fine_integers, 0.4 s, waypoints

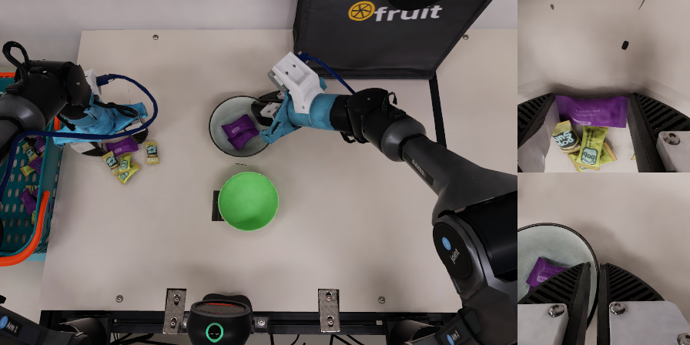R 429 -23 202, 39 66 -65, 76 -63 -18, 7. L 365 262 159, 1 0 -100, 37 -93 0, 58. Camera 109 -25 847, 27 1 -96, 0 -100 -1
42930,-2343,20184,-22774,-9636,-9187,703,36546,26168,15928,-30846,-5899,-154,5816

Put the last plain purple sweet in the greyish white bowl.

42909,-2423,20094,-22726,-9563,-9204,0,36703,19313,22388,-32432,2950,-3162,1737
